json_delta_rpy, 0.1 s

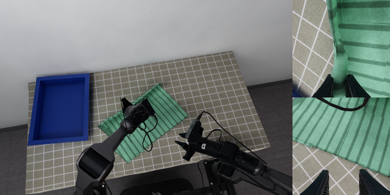R 153 -122 179, 47 53 -71, 76 -65 1, 28. L 350 77 92, 39 24 -89, -82 -35 -46, 11. Camera 23 50 1036, 37 -8 -93, -20 -98 0

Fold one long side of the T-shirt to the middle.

{"right": {"grip": 0.29}, "left": {"position": {"x": -2.4, "y": -1.0, "z": -3.3}, "rotation": {"roll": 0.2, "pitch": -0.3, "yaw": 0.1}, "grip": 0.00}}
